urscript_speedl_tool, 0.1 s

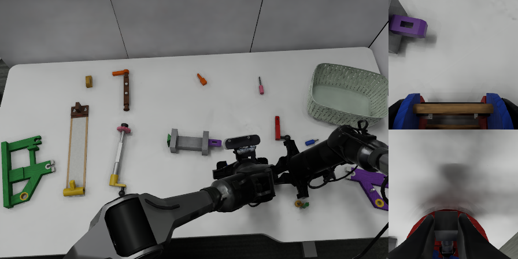R 195 806 248, -50 87 -5, 10 0 -100, 18. L 99 792 271, -5 89 46, 100 0 10, 72. Camera 861, -2 90 43, 100 2 0

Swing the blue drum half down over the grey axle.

speedl(in_tool([-0.007, -0.001, 0.004, 0.00, 0.00, 0.00]), a=5) # right
rq_move(255) # right
speedl(in_tool([-0.004, -0.001, -0.003, 0.02, 0.28, 0.00]), a=5) # left
rq_move(177) # left
